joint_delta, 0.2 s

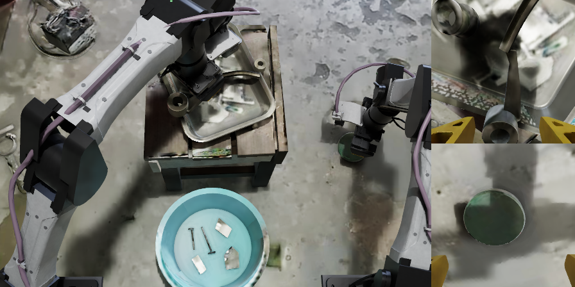R joints -13 162 94 -21 0 -84, 413 -402 101, 2 0 -100, 94 -33 2, 93. L joints -35 135 129 -77 0 11, 397 29 444, 10 -6 -99, -72 -69 -3, 47. Camera 16 -4 1201, 32 0 -95, -1 -100 0

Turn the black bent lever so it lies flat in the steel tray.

R500531513496509500501 L500500500500500500499
